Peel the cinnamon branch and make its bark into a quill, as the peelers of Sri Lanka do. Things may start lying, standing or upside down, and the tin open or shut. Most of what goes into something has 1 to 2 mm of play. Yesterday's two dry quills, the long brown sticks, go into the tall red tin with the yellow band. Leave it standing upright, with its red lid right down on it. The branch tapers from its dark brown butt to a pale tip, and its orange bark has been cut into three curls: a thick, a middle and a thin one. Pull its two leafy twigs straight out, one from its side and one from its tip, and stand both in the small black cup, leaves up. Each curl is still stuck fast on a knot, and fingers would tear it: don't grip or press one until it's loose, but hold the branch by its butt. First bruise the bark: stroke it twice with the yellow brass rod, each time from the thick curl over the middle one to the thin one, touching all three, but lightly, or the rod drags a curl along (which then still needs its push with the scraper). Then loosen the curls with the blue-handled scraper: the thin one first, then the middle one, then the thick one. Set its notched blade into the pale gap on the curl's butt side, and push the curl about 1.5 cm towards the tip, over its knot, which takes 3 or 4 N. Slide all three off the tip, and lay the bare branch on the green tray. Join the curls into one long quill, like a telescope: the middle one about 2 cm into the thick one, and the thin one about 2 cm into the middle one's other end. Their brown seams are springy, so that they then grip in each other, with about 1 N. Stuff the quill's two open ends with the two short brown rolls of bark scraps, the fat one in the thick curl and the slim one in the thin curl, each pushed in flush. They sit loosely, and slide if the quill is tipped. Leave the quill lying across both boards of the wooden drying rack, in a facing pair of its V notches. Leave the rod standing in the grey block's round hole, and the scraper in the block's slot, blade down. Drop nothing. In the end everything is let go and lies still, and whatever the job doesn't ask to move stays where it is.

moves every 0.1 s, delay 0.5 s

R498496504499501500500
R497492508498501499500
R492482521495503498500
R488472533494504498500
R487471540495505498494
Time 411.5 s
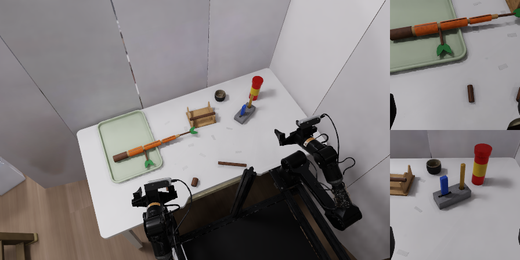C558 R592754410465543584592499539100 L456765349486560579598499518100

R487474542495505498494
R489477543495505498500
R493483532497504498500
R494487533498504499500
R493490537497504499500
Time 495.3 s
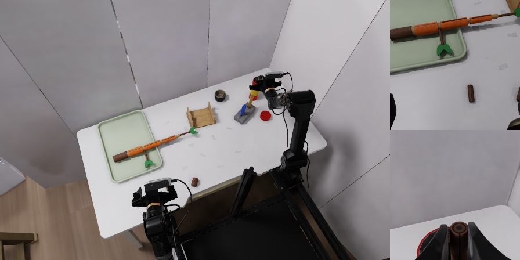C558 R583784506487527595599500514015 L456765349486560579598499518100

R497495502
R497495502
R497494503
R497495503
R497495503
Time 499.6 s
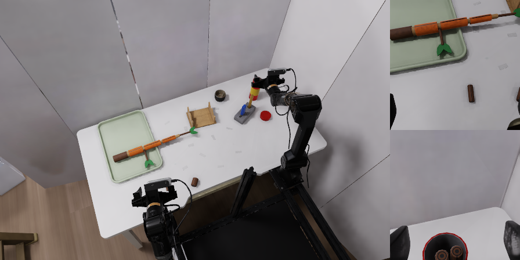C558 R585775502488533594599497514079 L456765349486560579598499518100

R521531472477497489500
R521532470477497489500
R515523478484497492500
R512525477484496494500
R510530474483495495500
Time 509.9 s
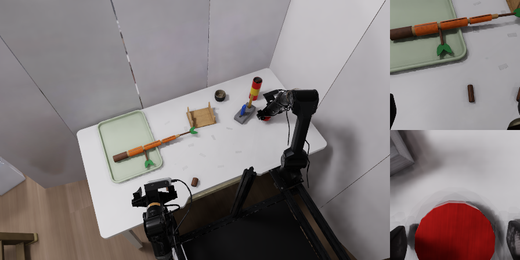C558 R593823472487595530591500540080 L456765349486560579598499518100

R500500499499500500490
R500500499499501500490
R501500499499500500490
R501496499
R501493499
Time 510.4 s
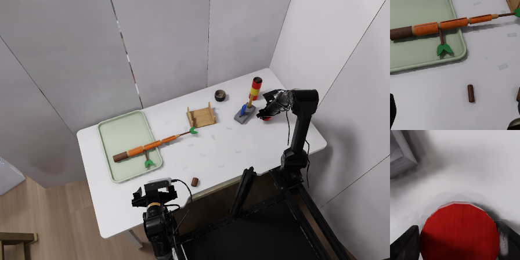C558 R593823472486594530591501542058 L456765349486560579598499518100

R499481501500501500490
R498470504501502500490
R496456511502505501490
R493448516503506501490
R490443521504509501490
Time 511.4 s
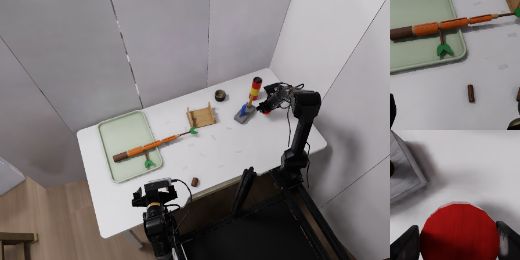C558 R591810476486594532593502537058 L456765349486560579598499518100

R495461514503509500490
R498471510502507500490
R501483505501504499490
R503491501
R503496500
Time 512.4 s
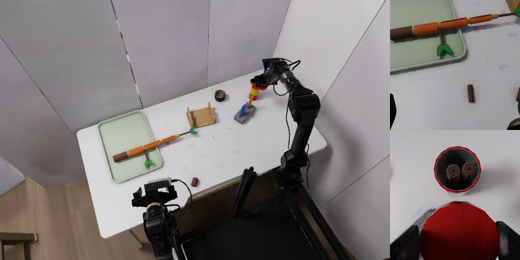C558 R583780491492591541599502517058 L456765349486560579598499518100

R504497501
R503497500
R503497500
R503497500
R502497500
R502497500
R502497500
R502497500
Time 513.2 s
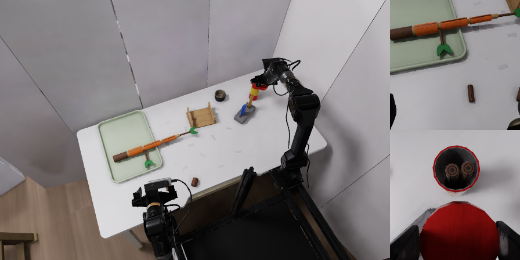C558 R583780491492591541599501516058 L456765349486560579598499518100

R502497500
R502497500
R501497500
R501497500
R501497501
R501497501
R500497501
R500497500
R501497501
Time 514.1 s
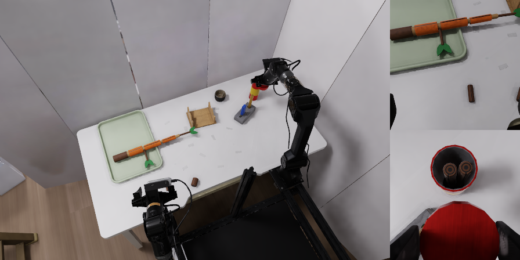C558 R583780490493591541599500516058 L456765349486560579598499518100

R499498505503500501490
R498499510505500501490
R496502522509500502490
R493505531512500502490
R493509533512500502490
R492510532512500502490
R495510524509500502490
R497510516506500501490
R498511508503500500490
R499514504
R500513502
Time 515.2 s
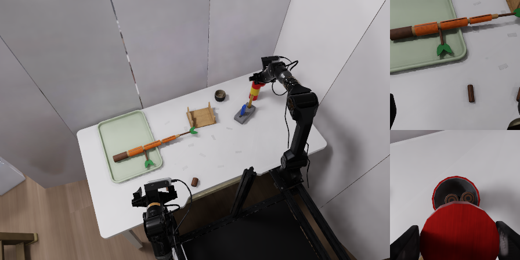C558 R582781499491586551599500516058 L456765349486560579598499518100

R500512501
R500508501
R500505501
R500504502
R500504502
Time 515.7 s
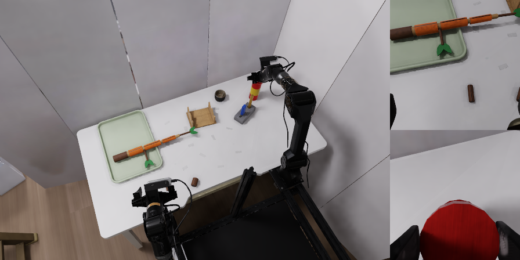C558 R581785504491582556599500516058 L456765349486560579598499518100

R499504504
R499503506
R499503508499500500490
R499502508497500500490
R499504506490500499490
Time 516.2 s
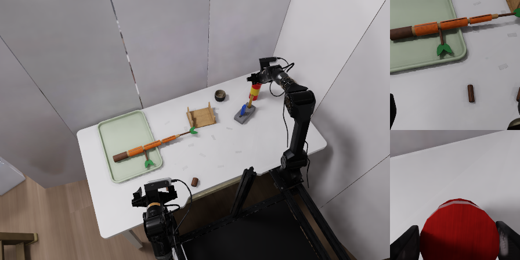C558 R581786504491582556599500516058 L456765349486560579598499518100

R499506503484500498490
R499507501481500497490
R499508499481499497490
R500510497486499498490
R500511496491499499490
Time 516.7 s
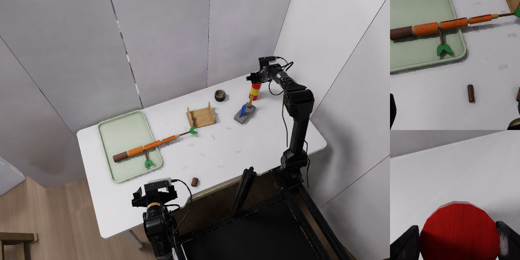C558 R580787506491584554599500516058 L456765349486560579598499518100

R499509497495499500490
R498507499
R498504499
R498503500
R499503500
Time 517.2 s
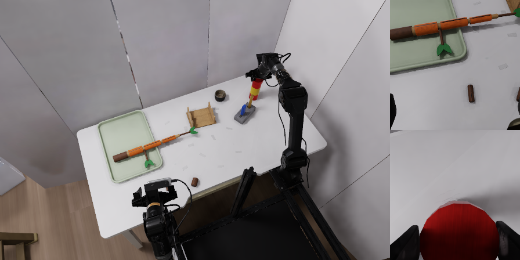C558 R581789507495594535599499515058 L456765349486560579598499518100

R499503500
R498503500
R499503500
R499503500
R499503500
R499503500
R499503500
R499503500
R499502500
R500502500
R500502500
R500502500
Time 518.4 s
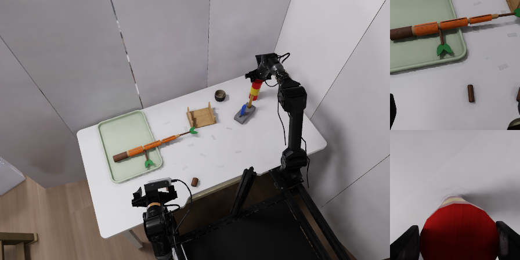C558 R580791506495595532599499516058 L456765349486560579598499518100

R500502500
R500502500
R500502500
R500502500
R501502500
R501502499
hold
R500502499
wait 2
R500502499500501500526 L499498501499499498500
R500502499500501500526 L499496503498498497500
R500496498500501500518 L497491507496494493500
R500489497 L495485511495491490500
R500477494500500500500 L493481517494488485492
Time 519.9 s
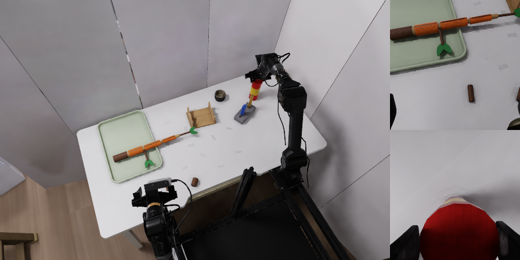C558 R580791507495594532599500517058 L456765349486560579598499518100

R500465491 L491478521493486483492
R494458488501495499500 L489479526493484482492
R488458486502492498500 L487481528493483482500
R479470484501485496495 L485484531493483482494
R471482482500481495495 L484486533493484483495
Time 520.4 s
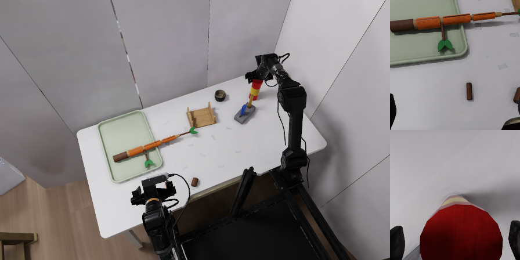C558 R580791506495595531599500517083 L455763351485565574597493525098

R467491481500477494493 L482490535493483483494
R467495481500476493495 L479494536492482484500
R468497479501476493494 L476499536492482485494
R469498478500476492500 L475501537492482485495
R472498478501476492494 L474505537493481486493
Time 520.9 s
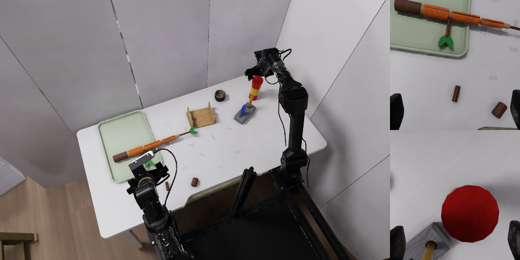C558 R576781502494595530597498526081 L450756360488578562585476547086

R473498479501476492495 L474508537493481486500
R483497484501483494500 L481507526496487490500
R484497485502483494500 L481509525496487490500
R483497483502482494500 L479513527495486490500
R487496486502485495500 L482510524496488491500
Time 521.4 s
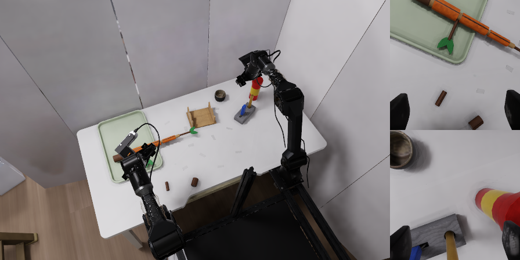C558 R562781495491596526583493555071 L442755374492587548564467570076

R484496485502484495492 L480514524495487491493
R483496484502482495492 L478517525495486490493
R486496485502484495500 L480516522495487491500
R485496484502483495500 L480520521495486491500
R485496483502483495500 L479523522494486491500
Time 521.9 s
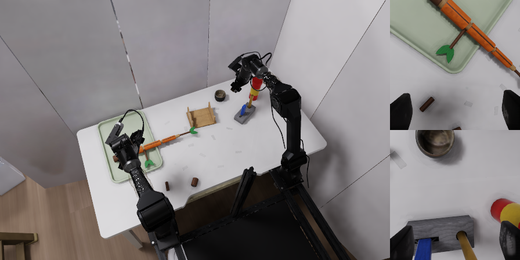C558 R552783488491597523565488575068 L434761385497593537543467584073

R486496484502484495500 L480522520495487492500
R486496483502483495492 L479525519495486492500
R487496482502483495492 L478527519495486492500
R488496482502484495500 L479527518495486492500
R488496482503483495500 L480530517494486492500
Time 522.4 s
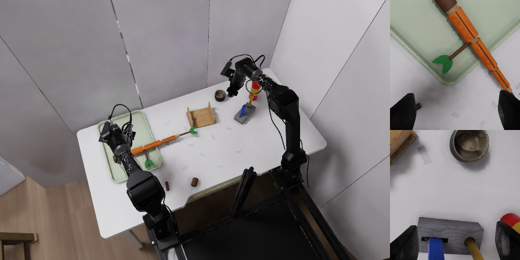C558 R545784482491597521546486587060 L426769394503596529524472593066

R488497481503483495500 L480532515494486492500
R489497482503483495500 L481531514494486492500
R488496483503483496493 L481534512494486493500
R488496483503483496493 L482536511494486493500
R488496483503483496500 L482536510494486493500
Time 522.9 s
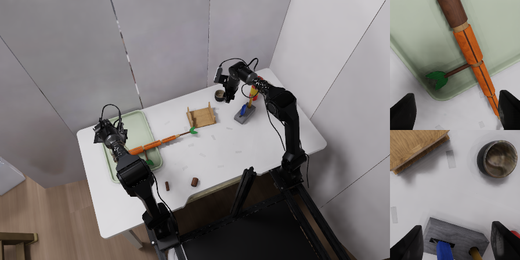C558 R538785475491598519525484596053 L418780401509598520503479598066

R487496481503481496495 L483538509494486492500
R486496479503479495495 L483538508494486493500
R490496483503484496500 L488529506496489495500
R490496481503482496500 L491521504497491496500
R489497478503480495500 L493515503498493497500
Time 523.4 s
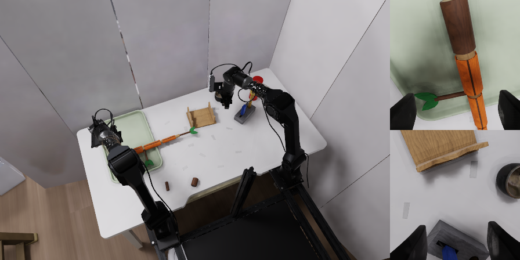C558 R532786468492598517502483599047 L411795405516598512484490598066

R487497474503476495492 L495509503499495498500
R486498472503475495492 L497504502499497498500
R487498471503475495493 L499501502
R488497472504475495500
R489497472504475495500
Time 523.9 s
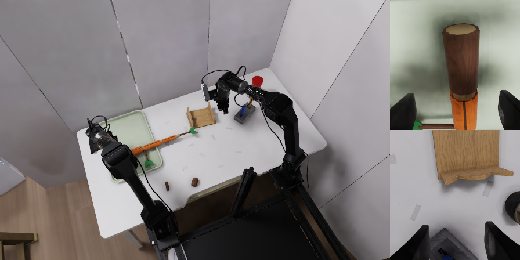C558 R526787460492598516477483596042 L406808407521597507469500595066

R490497472504475495500
R491498472504475495500
R491498472503475495500
R492498472503474495500
R493497472503474496500
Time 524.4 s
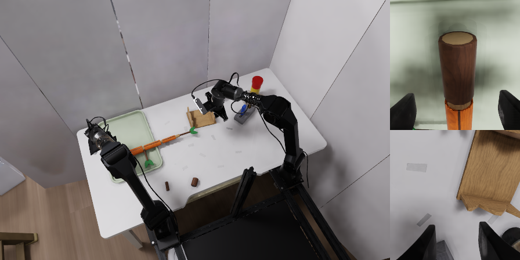C558 R520788449494599514448485584033 L405810408522597507466501594066

R495498471504474495500
R496497472504475495500
R496497472504475496500
R497497472504475496500
R498498472503475496500
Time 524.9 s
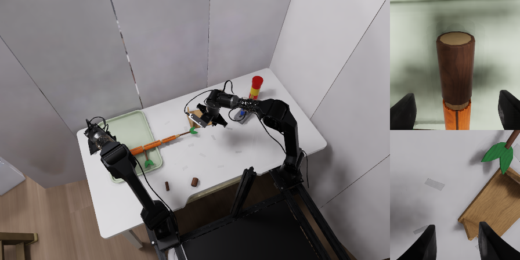C558 R515789436495599513420488558032 L405810409522597508465500594066

R498498473503474496500
R499497483503482497500
R500497485503484498500
R501497486503485498500
R502497485503484497500
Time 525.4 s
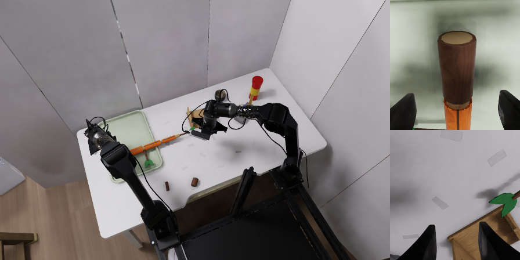C558 R512790425497599513405493531032 L405810408522597508465501594066

R501496489503488498500
R502496492503490499500
R503496493503492499500
R503496492503491499500
R502496492503491499500
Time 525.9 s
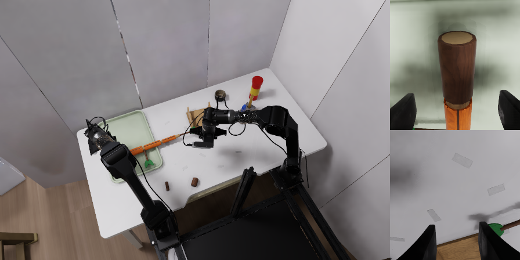C558 R510791415497599513400497503032 L405810408522597508465501594066

R502496494502492499500
R502496495502493499500
R503496495502493499500
R503496496502495499500
R503496499502496500500
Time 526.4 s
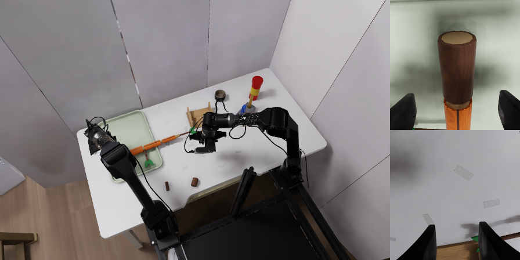C558 R510791411498599514401499490032 L405810408522597508465501594066

R503495501
R504496501
R503495501
R503496502
R502495502
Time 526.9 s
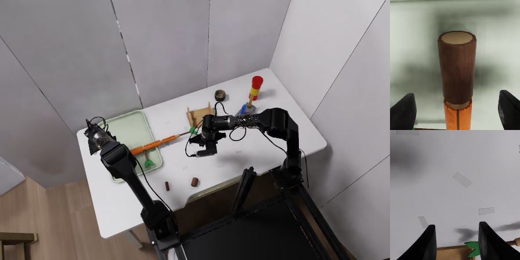C558 R510791409498599514402500482032 L405810408522597508465501594066

R502495502
R502495502
R502495502
R502495502
R502496501
R502498500
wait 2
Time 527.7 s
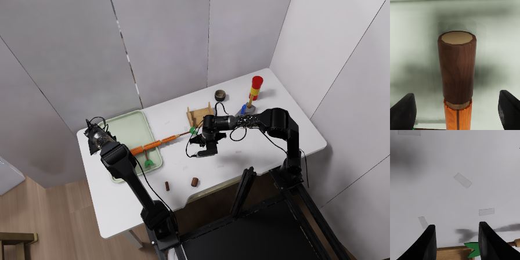C558 R510792408498599514402500481032 L405810408522597508465501594066

hold
hold
L500502500
L501504500
L502509501500500501493
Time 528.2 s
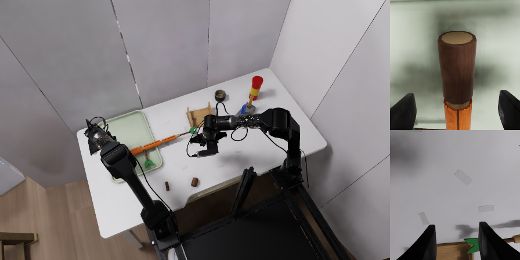C558 R510790409497599516402500480032 L405810408522597507465501594066

L503514502501500501493
L504519503501500500493
L505521503
L506519502
L505513502
L505511502
L505510502
L506511502
L506512502
